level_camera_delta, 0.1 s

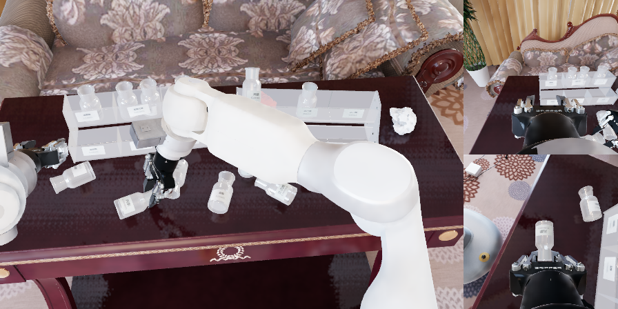R -173 817 571, -36 93 -4, -43 -13 89, 31. L -343 638 576, -9 53 84, 99 0 11, 53. Camera 838, 1 76 65, 100 -1 0

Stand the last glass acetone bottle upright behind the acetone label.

R501483499501500500469 L500500500500500500501
